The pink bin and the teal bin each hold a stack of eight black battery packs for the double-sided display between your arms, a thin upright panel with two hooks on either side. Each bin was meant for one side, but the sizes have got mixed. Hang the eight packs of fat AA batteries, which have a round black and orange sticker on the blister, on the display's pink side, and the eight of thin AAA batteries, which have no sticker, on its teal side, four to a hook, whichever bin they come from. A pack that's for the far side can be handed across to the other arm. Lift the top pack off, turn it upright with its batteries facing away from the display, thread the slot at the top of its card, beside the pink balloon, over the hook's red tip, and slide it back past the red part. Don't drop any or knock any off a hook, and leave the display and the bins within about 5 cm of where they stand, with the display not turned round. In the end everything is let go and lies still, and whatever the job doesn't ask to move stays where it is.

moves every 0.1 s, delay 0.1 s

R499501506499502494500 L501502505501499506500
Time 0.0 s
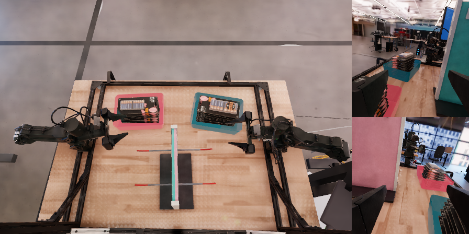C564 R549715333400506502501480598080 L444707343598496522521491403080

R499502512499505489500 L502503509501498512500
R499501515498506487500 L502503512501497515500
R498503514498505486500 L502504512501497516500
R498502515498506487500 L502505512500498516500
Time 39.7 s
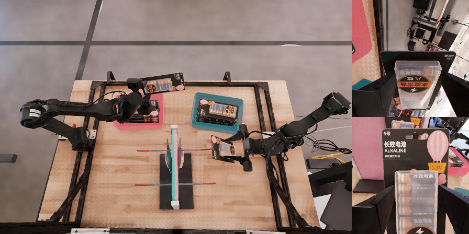C564 R541708313408539504499488599056 L465706388539533586484410541056

R500497487499499505490 L508496503506498498490
R501497486499498505490 L507497502506497499490
R501497486499498506490 L507497502505497499490
R501497486499499505490 L508497502505497499490
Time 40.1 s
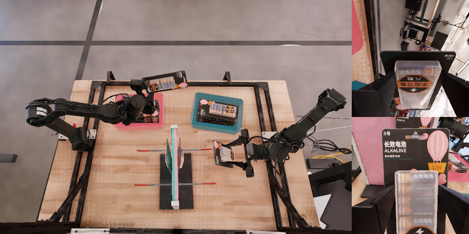C564 R541707307405532501498489599056 L468705389536525590482408534056

R501497487499499505490 L508496503505497498490
R500498487500499505490 L508496502506497498490
R500498486500499505490 L508496502505497499490
R501497486499500505490 L508496502505497499490
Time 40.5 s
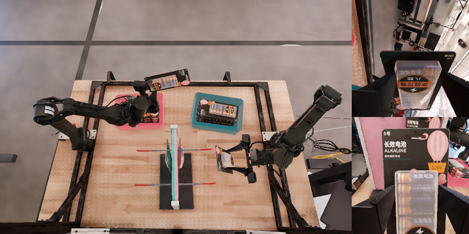C564 R541706302403526499497490599056 L471705390533519592479406527056

R501497487499500505490 L507497503505497499490
R501497487499499504490 L507496502505497498490
R500497487499499504490 L508497502505497499490
R500497486499500504490 L508497502504496499490
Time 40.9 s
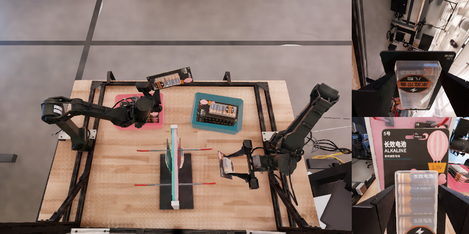C564 R542704296402518498496491600056 L474704391529511595477405519056

R500497486499500505490 L508497502504496499490
R501497486498500504490 L507496502504497498490
R500497486498500504490 L507497502504497498490
R500497486499500504490 L507497502504497498490
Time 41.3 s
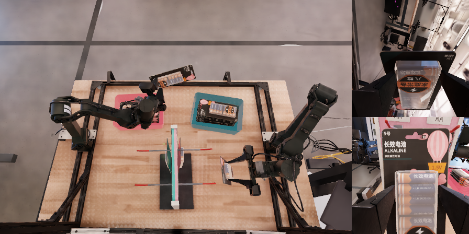C564 R542703290401512497496492600056 L477703392525506597475404512056

R500498492 L505498501502498499490
R500498493499500502490 L504497501502498499490
R499498491499500503490 L505498501502497499490
R499497491499500503490 L505498501502497499490
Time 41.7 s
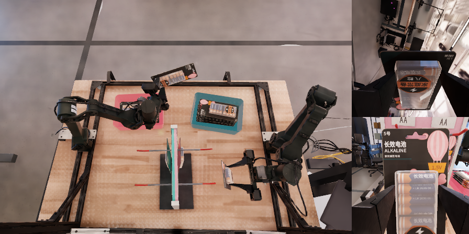C564 R541702286400508497496494600056 L479702393522502598473404508056

R499497492499501502490 L505497501502498498490
R499498492499501502490 L505498501502498498490
R500498492499501503490 L504497501
R499499494 L503498501501499500490
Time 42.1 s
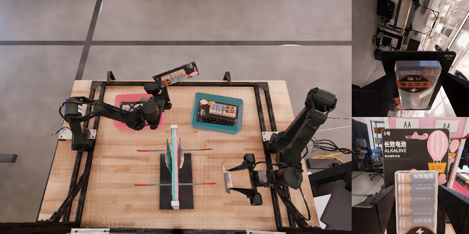C564 R541701282400505497497495600056 L481702393519499598472404504056

R499499495499500501490 L503498501501499499490
R498499494499500501490 L503498501502498499490
R498499495499501502490 L503498501
R499498495 L502498501501499499490
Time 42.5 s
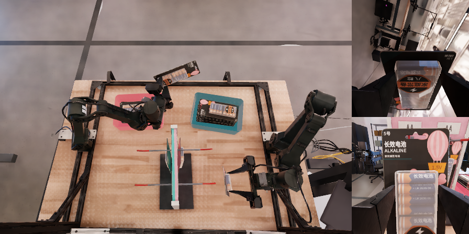C564 R540701280400502498498496600056 L482702394517497599471404502056

R499499496499501502490 L502499501
R499499497 L502499500501499499490
R498499497 L503498500
R497499497 L503498500501498499490
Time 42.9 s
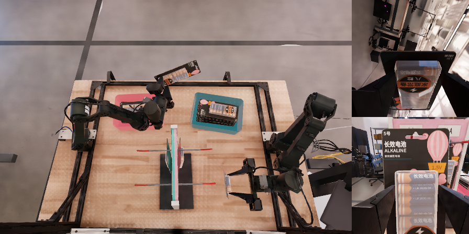C564 R540700279400500499499498600056 L483702394516496599470405501056

R496500497499501501490 L504498500
R496499497 L503498501501498499490
R498499498 L502498501
R497500500 L502499501
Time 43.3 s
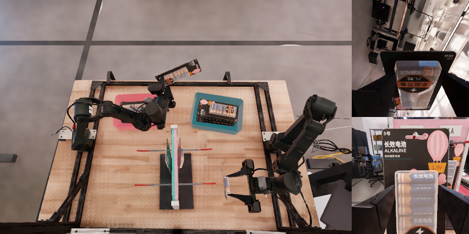C564 R539700277400499499500498600056 L484701394513495599469405499056

R496500500 L503499500501499499490
R495500499 L503498500
R496500499 L502498501
R498500500
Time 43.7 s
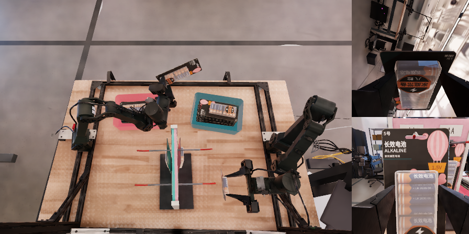C564 R537700277400499500500498600056 L485701394512493599469405497056

hold
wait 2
R497500500
R494499500
R493499499500500501490
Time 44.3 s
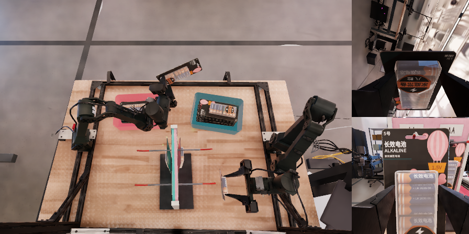C564 R536700278400499500500498600056 L485701394512494599469405498056

R494499499
R495500499
R496500499
R495500500
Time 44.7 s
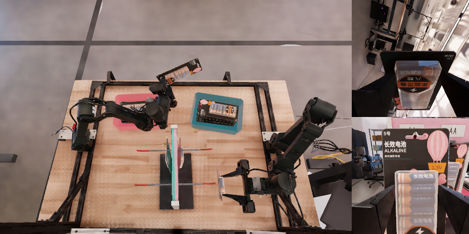C564 R534700277400498500500498600056 L485701394512493599469405498056

R496499500
R496500500
R496501499
R497501499
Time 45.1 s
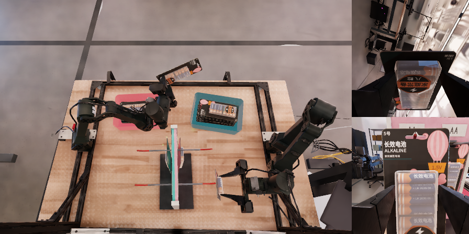C564 R532700277400499500500498600056 L485701394512493599469405498056

R496501500
R496501500
R497501500
R496501499
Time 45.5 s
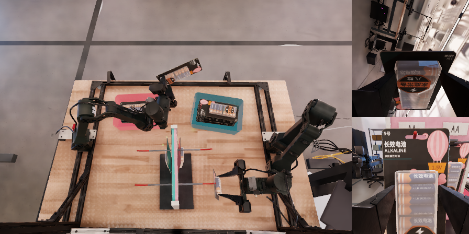C564 R531700278400499500500498600056 L485701394512493599469405498056

R495502499
R496501500
R498500500
R498501499
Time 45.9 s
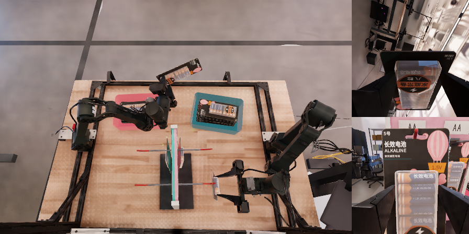C564 R529701277400499500500498600056 L485701394512493599469405498056

hold
hold
hold
hold
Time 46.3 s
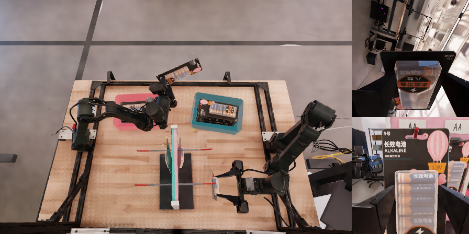C564 R529701277400499500500498600056 L485701394512493599469405498056

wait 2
R497500500501499500490
R495501500
R490501500
R487501500500500502490
R485501500500500504490
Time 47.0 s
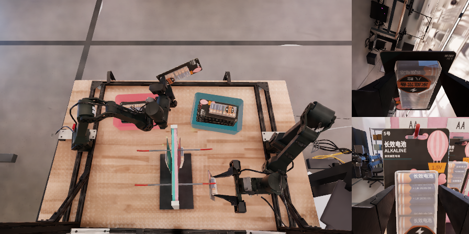C564 R527701277400499499499497600056 L485701394512493599469405498056

R486501500500500504490
R486501500500500503490
R485501500500500503490
R485500499500500504490
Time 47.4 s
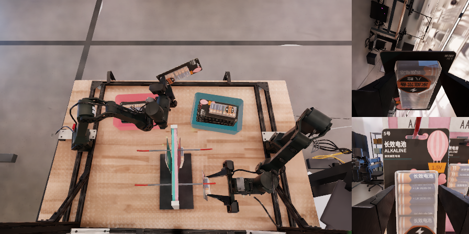C564 R520702277400494499499497600056 L485701394512493599469405498056

R486500499500500504490
R486500499500500503490
R486501500500500503490
R486501500500500504490
